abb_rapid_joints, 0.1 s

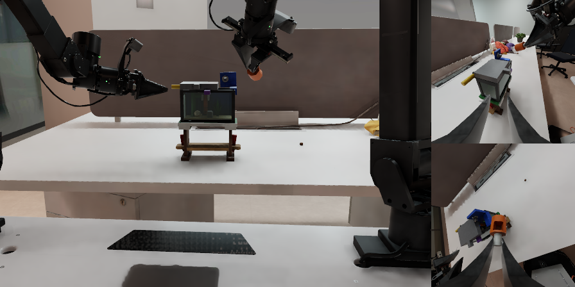R joints 34 95 92 -46 18 66, 400 -97 234, 66 9 -74, -45 -75 -48, 13. L joints -4 100 57 22 59 22, 420 114 181, 38 -91 -18, -92 -38 -2, 29. Camera -474 -85 264, 97 8 -23, 8 -100 0
T_ROB_R: MoveAbsJ [33.8,95.3,92.0,-46.1,17.5,66.1], vmax, fine, tool0;
T_ROB_R: g_MoveTo 12.7;
T_ROB_L: MoveAbsJ [-3.9,100.0,56.7,22.4,59.2,22.0], vmax, fine, tool0;
T_ROB_L: g_MoveTo 29.1;

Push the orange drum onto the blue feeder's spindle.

T_ROB_R: MoveAbsJ [41.2,92.8,82.7,-30.9,28.0,43.0], vmax, fine, tool0;
T_ROB_R: g_MoveTo 0.0;
T_ROB_L: g_MoveTo 29.8;
